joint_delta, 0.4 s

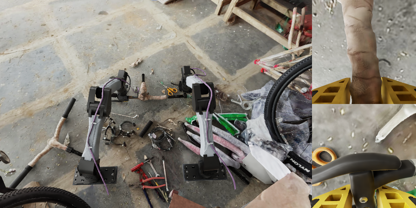R joints 4 153 113 -31 6 19, 557 -251 83, 33 -9 -94, -27 -96 -1, 22. L joints -11 156 117 -40 1 80, 527 165 67, 19 -6 -98, -98 1 -19, 29. Camera -130 -30 1123, 49 -1 -87, -3 -100 -1

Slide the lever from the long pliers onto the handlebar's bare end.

R521472487489477508478 L503513495508503491471
